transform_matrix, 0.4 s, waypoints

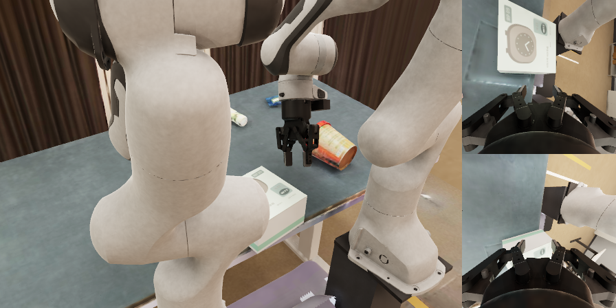R 240 -183 127, -49 27 -83, -87 -13 47, 60. L 202 71 129, -41 -31 -86, -87 -13 47, 60. Camera -422 427 764, 70 -43 -57, -53 -85 0
right matrix: -0.021 -0.874 -0.485 0.240 -0.955 -0.127 0.269 -0.183 -0.296 0.469 -0.832 0.127; gripper: 0.060
left matrix: 0.255 -0.875 -0.412 0.202 -0.943 -0.130 -0.307 0.071 0.215 0.467 -0.858 0.129; gripper: 0.060

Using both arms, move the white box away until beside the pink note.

right matrix: -0.022 -0.875 -0.484 0.236 -0.954 -0.126 0.271 -0.167 -0.298 0.468 -0.832 0.068
left matrix: 0.252 -0.874 -0.415 0.204 -0.946 -0.131 -0.298 0.056 0.206 0.468 -0.859 0.067
